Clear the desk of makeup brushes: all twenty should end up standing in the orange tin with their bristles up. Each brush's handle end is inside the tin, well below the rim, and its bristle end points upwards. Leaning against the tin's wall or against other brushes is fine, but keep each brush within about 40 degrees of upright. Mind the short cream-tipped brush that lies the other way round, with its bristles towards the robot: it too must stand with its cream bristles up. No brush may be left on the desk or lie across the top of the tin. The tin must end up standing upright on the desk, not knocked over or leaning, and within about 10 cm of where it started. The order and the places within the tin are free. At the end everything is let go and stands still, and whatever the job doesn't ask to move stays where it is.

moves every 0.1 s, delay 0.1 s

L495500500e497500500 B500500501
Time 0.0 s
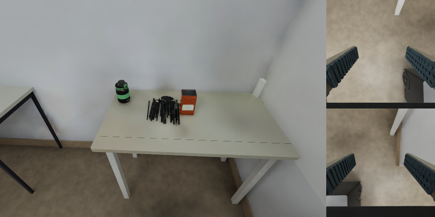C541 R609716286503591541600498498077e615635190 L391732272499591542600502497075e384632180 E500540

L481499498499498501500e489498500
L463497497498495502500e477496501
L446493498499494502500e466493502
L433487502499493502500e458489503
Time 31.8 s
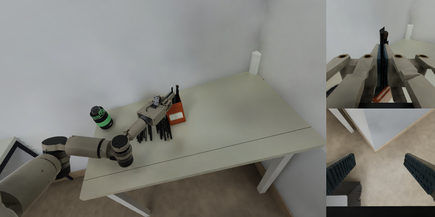C544 R619710230522591535587498451077e579629142 L482616383552521583584507446004e375599321 E532550

L501501501500500500520
L500501500500500500515
hold
hold
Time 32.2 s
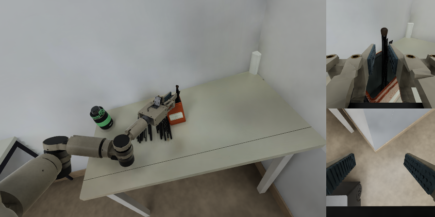C544 R619710230522591535587498451077e579629142 L482617384552522583584507446022e376599321 E532550

hold
L494496491
L489491483
L478492473496497501540
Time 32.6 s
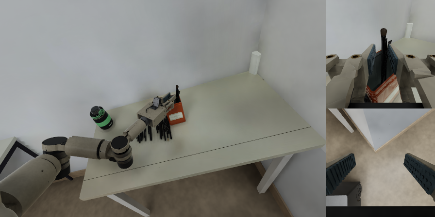C544 R619710230522591535587498451077e579629142 L481616381552522583584507446022e375599320 E532550

L467494465492493501540
L464509474485488502540
L463524485479483503523
L465526487479482502511
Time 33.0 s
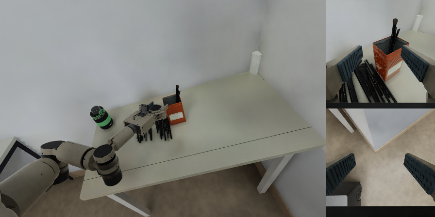C544 R619710230522591535587498451077e579629142 L465618370538538584591501459068e374602318 E532550

L465525487479482502500e521514493
L464526487478482503500e521514493
L464527487478482503500
L465525488479482502500
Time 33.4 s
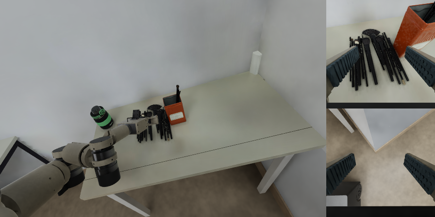C544 R619710230522591535587498451077e579629142 L449630365512566574599496487074e383607316 E532550

L465524488480482502500
L474518491485487502500
L484511495490492501500
L492505498495496501500
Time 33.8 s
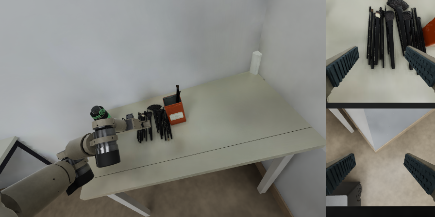C544 R619710230522591535587498451077e579629142 L436639360495584555600499510074e387608316 E532550

Le504503497
Le503503497
hold
hold
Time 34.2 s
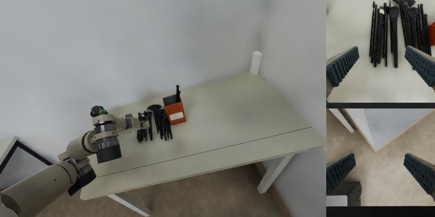C544 R619710230522591535587498451077e579629142 L435640360493585552599500512074e388609315 E532550

hold
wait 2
L499503497495500499460
L498505494489501498460
L495509488478502497461
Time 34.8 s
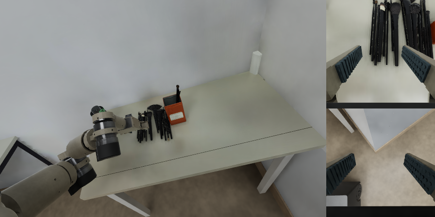C544 R619710230522591535587498451077e579629142 L434641359494588547599500512056e388608316 E532550

L492514482469502497480
L493514481468502497494
L493513482468502496500
L496513490481501497500e492488509
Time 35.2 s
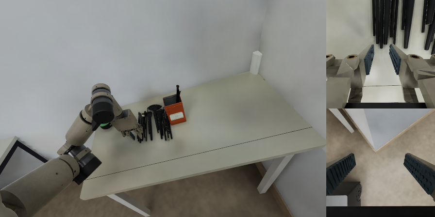C544 R619710230522591535587498451077e579629142 L431647351499600504600500508027e388605320 E532550

L498515497493500499500e489494503
L497509499
L499502500
hold
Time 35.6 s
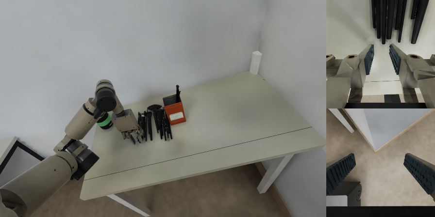C544 R619710230522591535587498451077e579629142 L430651349501600491600500507027e386602321 E532550

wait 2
L500505500
L500510500
L500509501
L499506504
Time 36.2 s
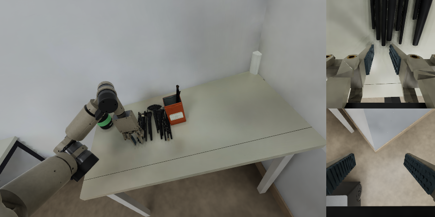C544 R619710230522591535587498451077e579629142 L431654349501600491600499507027e386603321 E532550

L499503507
L499501509
L499500509
L499500509
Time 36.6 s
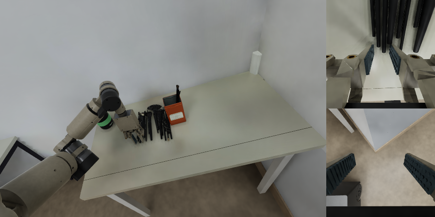C544 R619710230522591535587498451077e579629142 L430655352501600491600500507027e386602321 E532550

L500500505500500500472
L500500501500500500472
L500501500500500500484
L500501500500500500488
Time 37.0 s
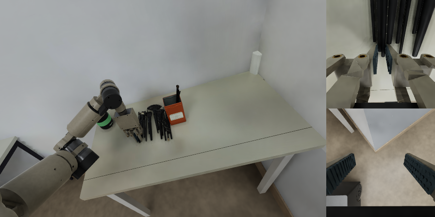C544 R619710230522591535587498451077e579629142 L430655354501600491600500507012e386601322 E532550

L501498491500500500488
L501496482500500500488
L503498466
L504500453
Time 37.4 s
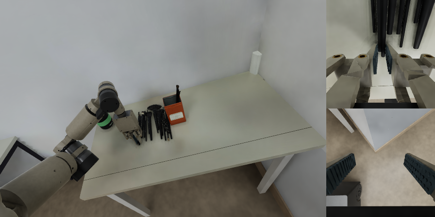C544 R619710230522591535587498451077e579629142 L430654348501600491600500507012e385604320 E532550

L504501449
L504501449e491511487
L504501452e491506490
L502501456
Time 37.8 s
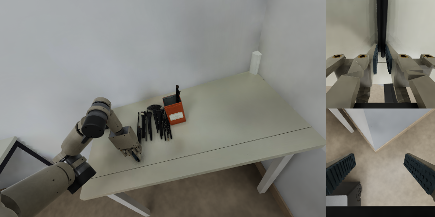C544 R619710230522591535587498451077e579629142 L432654327501600491600499507012e383610313 E532550

L502502471
L501503484
L500501493500500500518e494496503
L500500498500500500518e493492507
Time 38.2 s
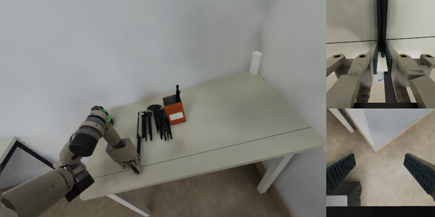C544 R619710230522591535587498451077e579629142 L433655316501600491600499507013e383612310 E532550

L499495512501500501515
L499491521502500501500
L497494542505499500500
L496499559506499500500e489479518
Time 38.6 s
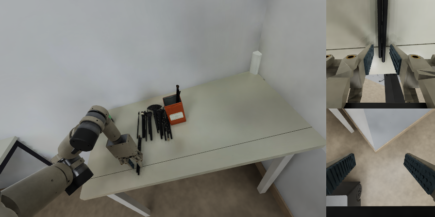C544 R619710230522591535587498451077e579629142 L432653323500600494600500507028e381608315 E532550

L496500548505500500500e492481515
L496499533504500501500
L498499516
L500499504
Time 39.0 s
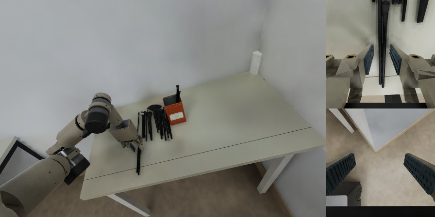C544 R619710230522591535587498451077e579629142 L431653340500600500600500507028e379602320 E532550

hold
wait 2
L500502510
L500504520
L499504517
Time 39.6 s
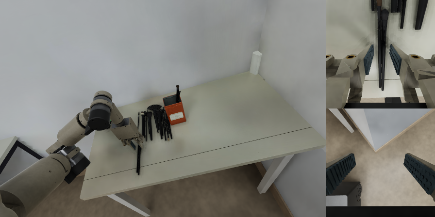C544 R619710230522591535587498451077e579629142 L431653344500600500600500507028e379601320 E532550

L499504511
L500505506
L500506502
L500503500500500500471
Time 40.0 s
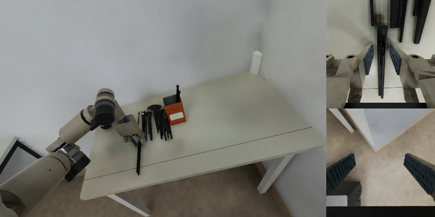C544 R619710230522591535587498451077e579629142 L431655348500600500600500507028e380601321 E532550

L500501499500500500471
L500500499500500500482
L500500500500500500487
L500489499500499500487
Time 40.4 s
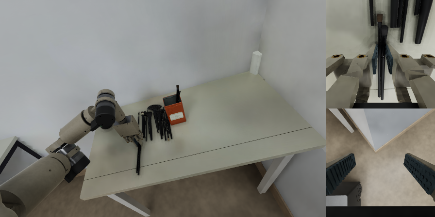C544 R619710230522591535587498451077e579629142 L431656348500600501600500507013e380600321 E532550

L500478498500499500487
L506460504505501499490
L511446508510503499490
L517444512515504499490
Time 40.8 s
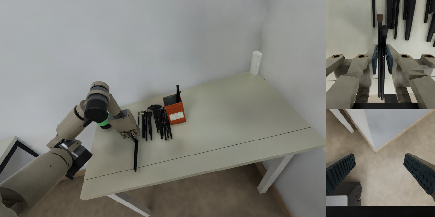C544 R619710230522591535587498451077e579629142 L432643348500600505600500506013e382596325 E532550

L521446516518504500490e517468520
L521447516519504500490e516463520
L519446517520504500490
L522448517520505499490
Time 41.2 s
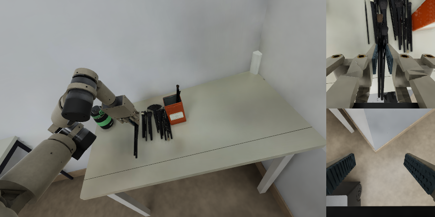C544 R619710230522591535587498451077e579629142 L440619355501595531600499500013e390584332 E532550

L524450518521506498490
L527455519522508496490e506470508
L530459520523510495490e500475506
L530464522525511495490
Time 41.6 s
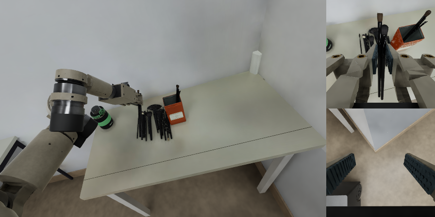C544 R619710229522591535587498451077e579629142 L452599363510579560599496489013e396573336 E532550

L533470521525513494490
L534477521525514493490
L534482521525515493490
L534488521525516493490
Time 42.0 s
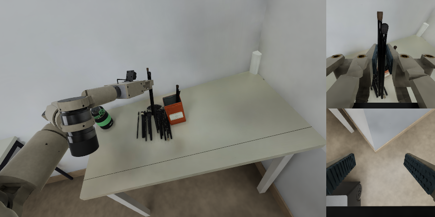C544 R619710229522591535587498451077e579629142 L467585373532548582594494466013e391574335 E532550

L534491521525515493490
L524494516518511495490
L515499510511507497490
L506499505505503499490
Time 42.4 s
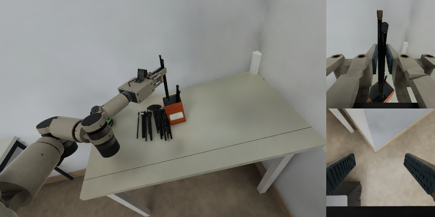C544 R619710229522591535587498451077e579629142 L480580380552517583585499447013e379584330 E532550

L500501502
L500500500e501505498
Le501505498
hold
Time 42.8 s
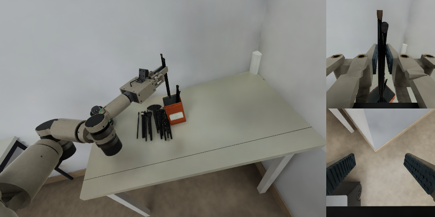C544 R619710229522591535587498451077e579629142 L481580381554515583584500446013e378586329 E532550

hold
hold
hold
L500510500
L500520499
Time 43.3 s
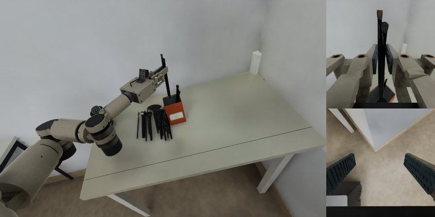C544 R619710229522591535587498451077e579629142 L481581381554515583584500446013e378587329 E532550

L500533498
L500541498
L500543498
L500543498e496521485
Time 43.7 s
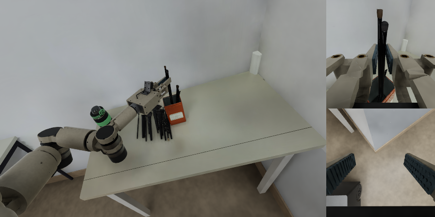C544 R619710229522591535587498451077e579629142 L481595380554515583584500446013e376592325 E532550

L500539499e498517488
L501535500498500501490
L502527503497500502490
L503521504497500502490
